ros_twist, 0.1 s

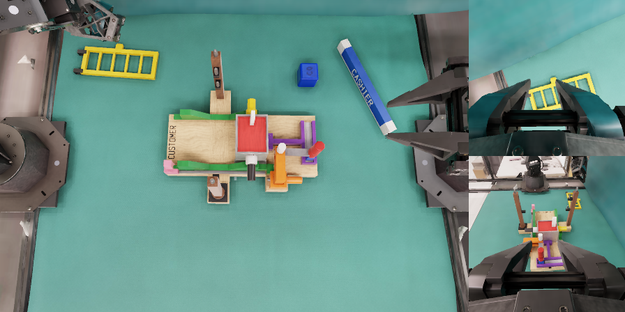R 16 -215 248, 8 93 -37, 100 -8 1, 36. L 272 280 140, 59 -3 -81, -34 -91 -22, 37. Camera -130 10 673, 22 0 -98, 0 -100 0

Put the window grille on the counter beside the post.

right_twist: {linear: {x: 0.000, y: 0.000, z: 0.000}, angular: {x: 0.00, y: 0.00, z: 0.00}}
right_gripper: {position: 0.037}
left_twist: {linear: {x: -0.005, y: 0.024, z: -0.022}, angular: {x: -0.19, y: 0.16, z: 0.50}}
left_gripper: {position: 0.037}
